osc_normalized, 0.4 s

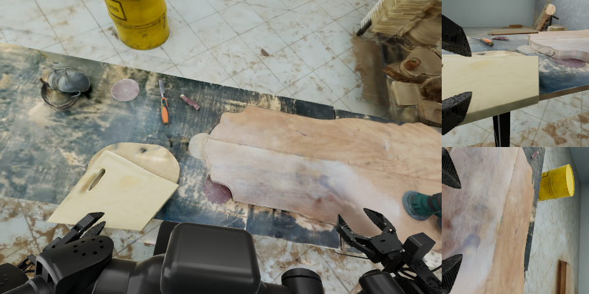R 268 -449 192, 77 30 -56, 36 -93 -1, 95. L 114 344 96, 79 -37 -49, -48 12 -87, 56. Camera 141 25 869, 36 -4 -93, 15 -98 10

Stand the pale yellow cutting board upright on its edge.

[0.000, 0.000, 0.000, 0.000, 0.000, 0.000, -1.00, -0.145, 0.033, -0.001, -0.054, -0.170, -0.031, -0.21]
